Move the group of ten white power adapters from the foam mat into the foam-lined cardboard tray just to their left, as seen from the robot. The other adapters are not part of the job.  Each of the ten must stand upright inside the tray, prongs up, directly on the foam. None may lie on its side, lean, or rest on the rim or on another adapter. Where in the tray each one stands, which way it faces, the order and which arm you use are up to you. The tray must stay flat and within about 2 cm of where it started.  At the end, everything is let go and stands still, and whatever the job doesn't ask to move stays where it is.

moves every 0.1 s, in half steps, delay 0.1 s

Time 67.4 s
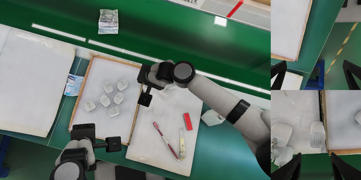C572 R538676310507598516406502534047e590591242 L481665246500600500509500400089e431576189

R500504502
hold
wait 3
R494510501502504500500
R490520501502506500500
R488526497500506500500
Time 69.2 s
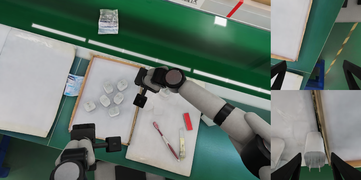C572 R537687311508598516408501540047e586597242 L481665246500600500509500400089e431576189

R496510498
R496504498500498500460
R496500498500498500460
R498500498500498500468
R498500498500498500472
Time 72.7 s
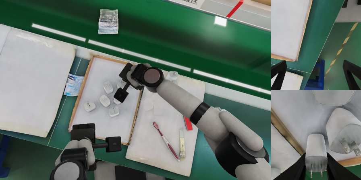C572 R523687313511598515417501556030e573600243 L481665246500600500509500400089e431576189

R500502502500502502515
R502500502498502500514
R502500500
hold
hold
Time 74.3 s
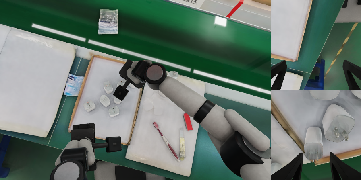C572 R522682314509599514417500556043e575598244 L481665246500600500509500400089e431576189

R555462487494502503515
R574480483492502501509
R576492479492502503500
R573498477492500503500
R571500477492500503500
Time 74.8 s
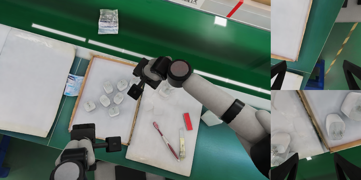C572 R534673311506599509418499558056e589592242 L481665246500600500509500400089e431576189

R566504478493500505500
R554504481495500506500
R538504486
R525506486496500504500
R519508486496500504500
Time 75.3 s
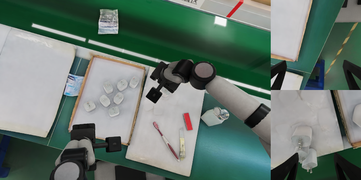C572 R550673307504600504419501558056e600590238 L481665246500600500509500400089e431576189

R519506486496500504500
R515506489
R511508489
R507508491498498504500
R507508489
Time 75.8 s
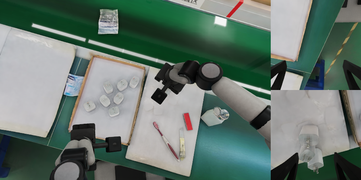C572 R554674306503600503419501559056e603589237 L481665246500600500509500400089e431576189

R511508489
R511508491496502502500
R507512491
R505512492
R503508494
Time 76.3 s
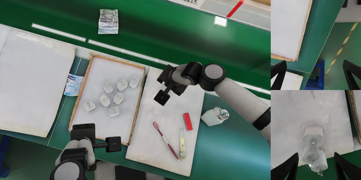C572 R556675305502600501419501558056e604589237 L481665246500600500509500400089e431576189

R501504494
R500502496
hold
R498502496
R498502496
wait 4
R498502496
hold
hold
hold
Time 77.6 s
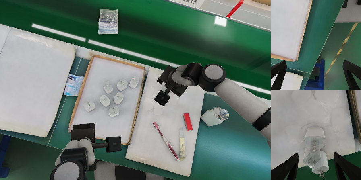C572 R556676304502600501419501558056e604590236 L481665246500600500509500400089e431576189

hold
R498504498
R498510498
R496516496
R498522496500502500500
R500528498
R500532502
R502534502
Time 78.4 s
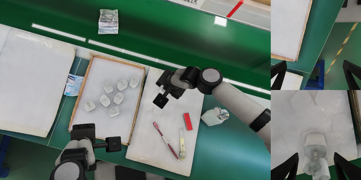C572 R555681302500600499419500559056e604592236 L481665246500600500509500400089e431576189

R502532504
R502526504
R503520506
R501512508502500498460
R501508506502500498460
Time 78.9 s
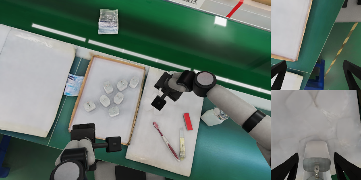C572 R556688302500600499419501559050e602596237 L481665246500600500509500400089e431576189

R501502506502500500460
R501502506502500500461
R504486504502496498461
R506470505502492498461
R488452495502482500490
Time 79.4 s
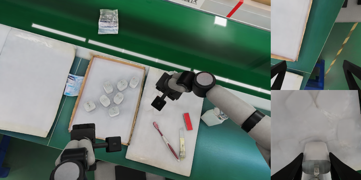C572 R555687302500600499418500558040e602596237 L481665246500600500509500400089e431576189

R475442488502474498490
R457456472500468498490
R449468467502468498490
R447482465502470498490
R447490465502468498490
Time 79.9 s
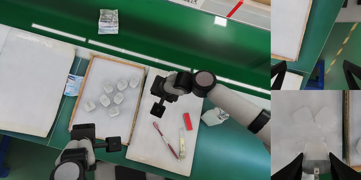C572 R546678295499600500407499538040e603590237 L481665246500600500509500400089e431576189

R447494469502468498490
R443494466502468498490
R441494466502468498490
R443494466504468498490
R445496469504468498490
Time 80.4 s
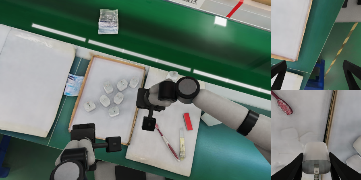C572 R533678285499600499401499512040e599591238 L481665246500600500509500400089e431576189

R443494466502468498490
R443494468504470498490
R447494469504470498490
R454498473504474498490
R458500480504476498490
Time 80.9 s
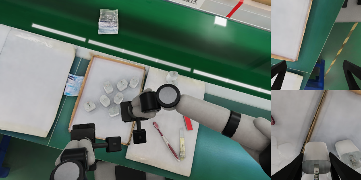C572 R519678275499600499401499486040e593593240 L481665246500600500509500400089e431576189

R467512485504478498490
R473520487502482498490
R488518495502490496490
R494518499502492498490
R494518503502490500490
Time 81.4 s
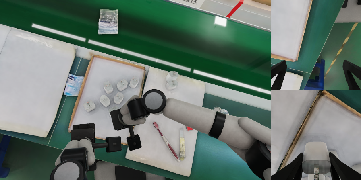C572 R513680270500600499404500472040e587595242 L481665246500600500509500400089e431576189

R494522503502490500490
R494514503502492500490
R495510506
R497510508
R499512508
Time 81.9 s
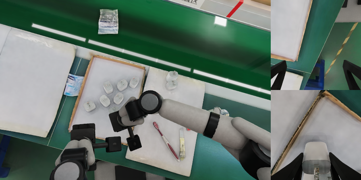C572 R512685270500600499406500466040e585597242 L481665246500600500509500400089e431576189

R499510508
R499510508
R499510508
R499506506504498498521
R499500506504498498521
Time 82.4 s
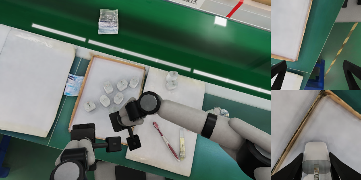C572 R512687270500600499406500466040e584599242 L481665246500600500509500400089e431576189

R499500508504498498519
R499498508502500498505
R497498506
R499498506
R501500506
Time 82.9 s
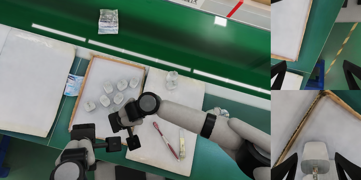C572 R512688270500600500406500465059e584599242 L481665246500600500509500400089e431576189

R501500506
R501498508
R501498508
R501500508
R501500506
R501498506
R501498506
R501500508
R501500506
R501498506
R501498506
R501498508
R501500506
R501500506
R501498506
R501498506
R501500506
R501500506
R501498506
R501498508
R501500506
R501500506
R501498508
R501498508
R501498506
R503482508
R505466511
R509444515504502500500
R514438519508504499500
R531446535510508499500
R542456548512510501500
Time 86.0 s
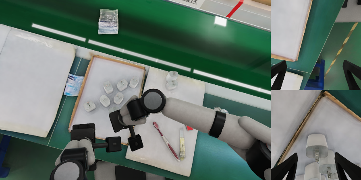C572 R513678270499600501406500466059e588593242 L481665246500600500509500400089e431576189

R555474560512512501500
R554482564512512501500
R554490562514512499500
R556494562514512499500
R556496564512512501500
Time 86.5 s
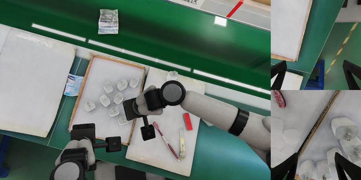C572 R526674281499600508404501474059e595588240 L481665246500600500509500400089e431576189

R554494565512512501500
R558496562512510499500
R559498558512510499500
R559496560512512501500
R559498560512512501500
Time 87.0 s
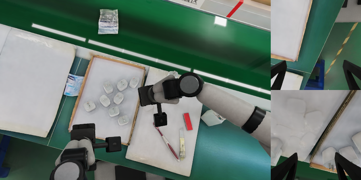C572 R538673295498599517402501483059e600587238 L481665246500600500509500400089e431576189

R559498560512510499500
R559498558512510499500
R557496558512510499500
R559496558510512499500
R557500556510510499500
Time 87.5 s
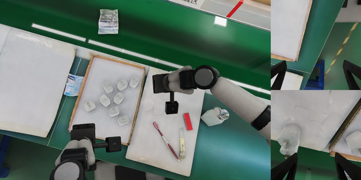C572 R551673308499597525400501491059e602587237 L481665246500600500509500400089e431576189

R550502549510508501500
R533502531506506501500
R528502527506506499500
R525500529506504499500
R525500529506504499500
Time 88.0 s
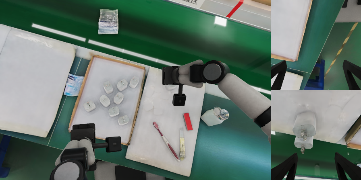C572 R559674315499595530400501496059e603588237 L481665246500600500509500400089e431576189

R516498520
R507500515504502500500
R508500517
R512502517
R510500517504504498500
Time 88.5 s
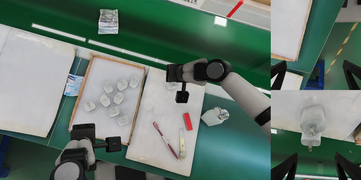C572 R564675319500595532400500499059e603589237 L481665246500600500509500400089e431576189

R505500513
R505500513
R508502517
R509502515504502498500
R505502511
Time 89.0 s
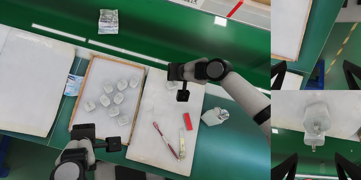C572 R565676320501594533400501500059e602590238 L481665246500600500509500400089e431576189

R503498508
R503496510
R501496510
R503496510
R503494510
R503496510
R503496510
R503496510
R503494510
R503494510
R501496506
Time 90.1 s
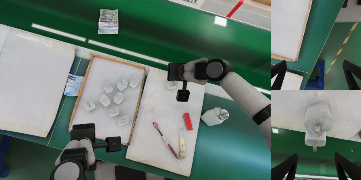C572 R566677321501594533400501501059e601590238 L481665246500600500509500400089e431576189

R501496506
R501496506
R501496506
R501496506
R502496504
R502496504
R501496506
R500498504
R502496504
R502498504
R502498504
R500496504
R500496504
R499506506496502500500
R497516510492502501500
R493522507488500501500
R490524503488500501500
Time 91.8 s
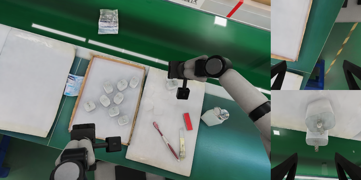C572 R566678323502595530400501503059e598592240 L481665246500600500509500400089e431576189

R488524501494500499500
R492526499
R496526498
R502520500
R500512504
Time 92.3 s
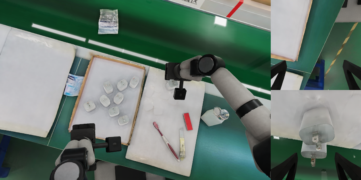C572 R565684322502597526400501502059e592595242 L481665246500600500509500400089e431576189

R498510504
R500512504
R500512502
R500512502
R500508502
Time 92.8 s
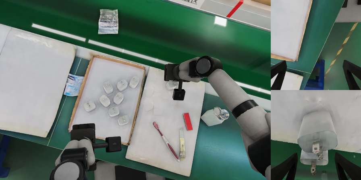C572 R565687322502597526400501502059e590597242 L481665246500600500509500400089e431576189

R498502502500500500460
R500500502500500500460
R500498504500500500460
R500498502500500500460
R498498502500500500460
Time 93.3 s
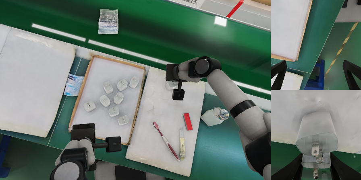C572 R565688323502596526400501503041e589597242 L481665246500600500509500400089e431576189

R500498500500500500460
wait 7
R498484504
R499466506
R499434508
R503414508
R502420502502498498490
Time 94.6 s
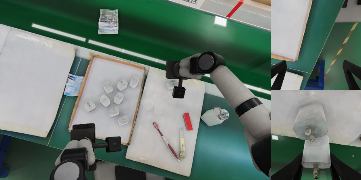C572 R563680323500597526400499502041e591594242 L481665246500600500509500400089e431576189

R498432496504496498490
R480456478504494498490
R467472469506494497490
R457486462506494497490
R454494459506492499490
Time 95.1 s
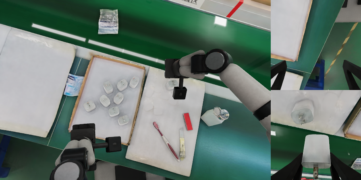C572 R556668318499596529400500497041e599586239 L481665246500600500509500400089e431576189

R456498460506492499490
R456498460504494498490
R452496459506494499490
R450496461506494499490
R450498457506492499490
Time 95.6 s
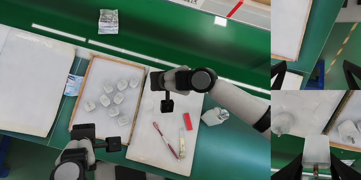C572 R543667307497594534401501489041e603584237 L481665246500600500509500400089e431576189

R450498459506492499490
R450500459506492499490
R450504461506494499490
R446510459506492499490
R444514460506490499490
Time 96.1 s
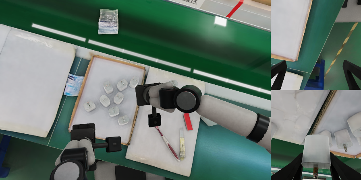C572 R532668297496593537401502484041e603584237 L481665246500600500509500400089e431576189

R451520463506492499490
R457522468506492499490
R462524472506494499490
R468526479506494499490
R475530484504494498490
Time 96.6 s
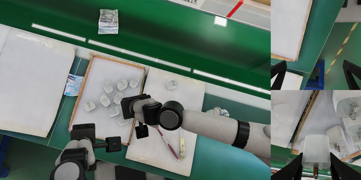C572 R519673287494591541403504477041e598589238 L481665246500600500509500400089e431576189

R483532488
R494534499
R500536504502500500490
R502534504
R500526502
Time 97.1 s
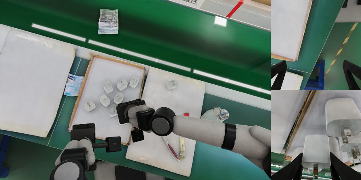C572 R517681285494591542403505475041e596594239 L481665246500600500509500400089e431576189

R498514502
R500512504
R500514504
R502516502
R500516502
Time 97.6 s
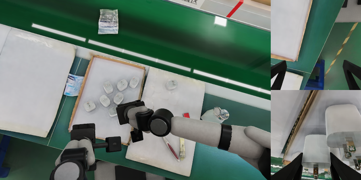C572 R516684285494591542403505475041e595596239 L481665246500600500509500400089e431576189

R500514504
R500514504
R500510502
R500506504502498498514
R502504502502498498513
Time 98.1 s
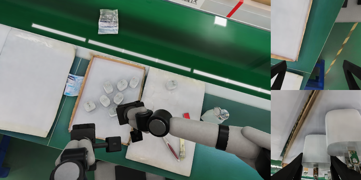C572 R516687285494591542403505475041e594598238 L481665246500600500509500400089e431576189

R502504502502498500512
R502504502
R502504500
hold
R504504502
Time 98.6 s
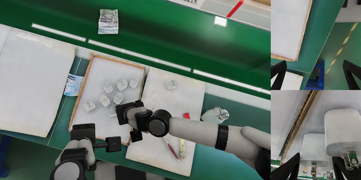C572 R516687285493590542404505474052e594598239 L481665246500600500509500400089e431576189

R504504502
hold
hold
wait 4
R506484501
R508466503
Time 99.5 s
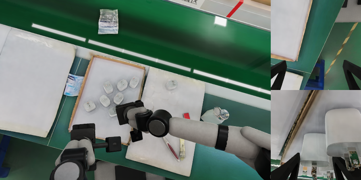C572 R516687285493590543404505473052e594597238 L481665246500600500509500400089e431576189

R510448505498512502500
R507438507496522504500
R517444516493532507496
R528452527491538507500
R543470528491540507500
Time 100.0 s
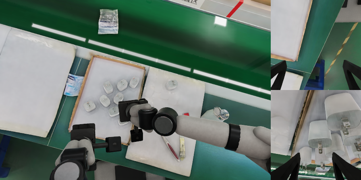C572 R519677286497592539401502489050e598593238 L481665246500600500509500400089e431576189

R542476526491538507500
R542486524489540509500
R542490526489540509500
R544496524489540507500
R546496527489540507500
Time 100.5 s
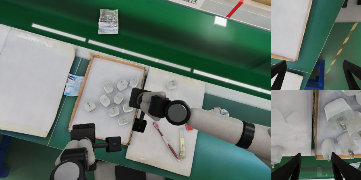C572 R530673293503595532403496523048e603592236 L481665246500600500509500400089e431576189

R546496527489540509500
R548498527489540509500
R548498527489540507500
R546496525489540507500
R542496524489540507500
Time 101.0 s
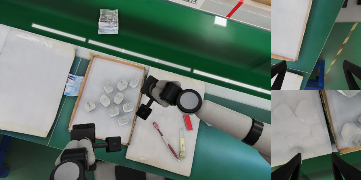C572 R540674298506597523415493552048e606593235 L481665246500600500509500400089e431576189

R544496526489540509500
R544498524489540509500
R546498525489540507500
R544498524489540509500
R540498524489538509500
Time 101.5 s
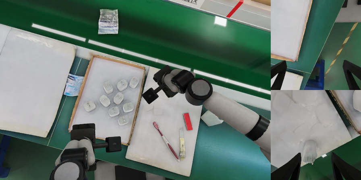C572 R553674306506599512440494580048e607595234 L481665246500600500509500400089e431576189

R523498514493524505500
R517500510493520505500
R511500509493520507500
R519498516493522507500
R509498509495514506500
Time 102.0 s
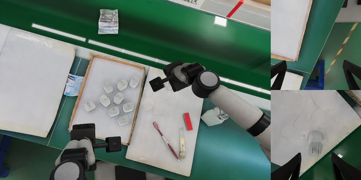C572 R561675310504600505460497591048e607596235 L481665246500600500509500400089e431576189

R502498504496512504500
R500498504495512506500
R503498506497512506500
R505498507498510504500
R502498504498506504500
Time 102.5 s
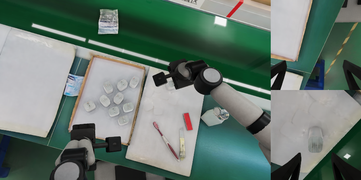C572 R563676311503600502469499595048e606597235 L481665246500600500509500400089e431576189

R499498506497508506500
R497500506497510506500
R500502504498510504500
R494498501498506504500
R492494501
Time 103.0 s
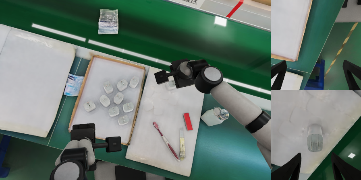C572 R565677312502600501475500597048e606598235 L481665246500600500509500400089e431576189

R492492503
R494494501
R494494501
R494492501
R494492501
R494492501
R494492501
R494492501
R494494501
R496498500
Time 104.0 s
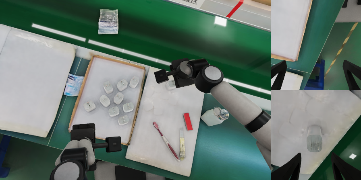C572 R565677312501600501476500597048e606599235 L481665246500600500509500400089e431576189

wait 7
R496504500500498500500
R496508498
R496516498500496500500
R498522496500494500500
R500530496
R502536500
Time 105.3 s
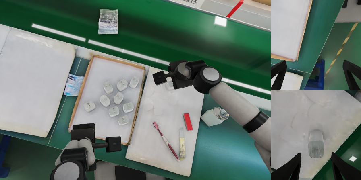C572 R563679311500600499474501597048e605600235 L481665246500600500509500400089e431576189

R504536500
R502534500
R504526504
R504522504
R504516504502498498460
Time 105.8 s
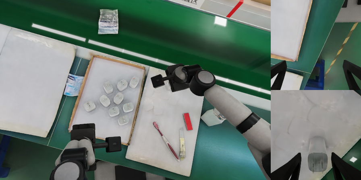C572 R563686310500600499474501596048e603603236 L481665246500600500509500400089e431576189

R504510504502496498460
R506506505502498498467
R506506503502498498471
R508488503502498498471
R512472503502498498471
